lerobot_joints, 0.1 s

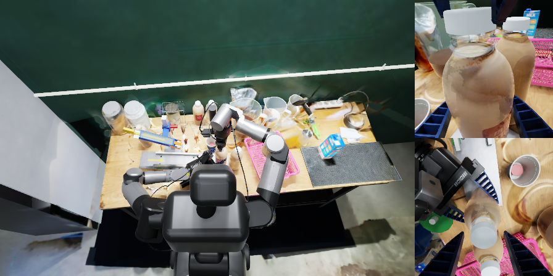R joints -107 -48 76 -81 -104 93 -108, 415 -89 247, 1 0 -100, 97 -22 1, 55. L joints -53 47 -80 -104 -61 21 -27, 414 -91 132, 52 -84 -18, -85 -53 0, 72. Camera -181 -18 1344, 51 1 -86, -1 -100 -2
{"right_j1.pos": -107.2, "right_j2.pos": -48.2, "right_j3.pos": 75.9, "right_j4.pos": -81.3, "right_j5.pos": -104.2, "right_j6.pos": 92.5, "right_j7.pos": -108.2, "right_grip.pos": 54, "left_j1.pos": -52.9, "left_j2.pos": 47.1, "left_j3.pos": -80.3, "left_j4.pos": -104.3, "left_j5.pos": -61.0, "left_j6.pos": 21.1, "left_j7.pos": -27.5, "left_grip.pos": 70}

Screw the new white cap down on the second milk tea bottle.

{"right_j1.pos": -106.5, "right_j2.pos": -47.2, "right_j3.pos": 76.4, "right_j4.pos": -79.9, "right_j5.pos": -104.1, "right_j6.pos": 92.7, "right_j7.pos": -108.7, "right_grip.pos": 55, "left_j1.pos": -52.8, "left_j2.pos": 47.2, "left_j3.pos": -80.5, "left_j4.pos": -104.3, "left_j5.pos": -60.9, "left_j6.pos": 21.0, "left_j7.pos": -27.5, "left_grip.pos": 55}
